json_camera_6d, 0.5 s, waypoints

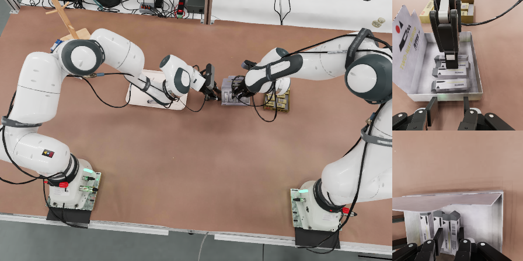R 206 -173 1247, -35 36 86, 94 20 29, 28. L 115 -180 1245, 69 33 64, -6 91 -41, 40. Camera 1085, 2 -41 -91
{"right": {"position": [0.206, -0.173, 1.247], "rotation": [0.064, -0.910, 0.409, 0.936, 0.197, 0.293], "gripper": 0.028}, "left": {"position": [0.115, -0.180, 1.245], "rotation": [0.719, -0.240, -0.652, -0.065, 0.911, -0.406], "gripper": 0.040}}

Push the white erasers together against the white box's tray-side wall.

{"right": {"position": [0.188, -0.176, 1.242], "rotation": [0.071, -0.916, 0.395, 0.939, 0.195, 0.284], "gripper": 0.033}, "left": {"position": [0.115, -0.180, 1.245], "rotation": [0.719, -0.240, -0.652, -0.065, 0.911, -0.406], "gripper": 0.040}}
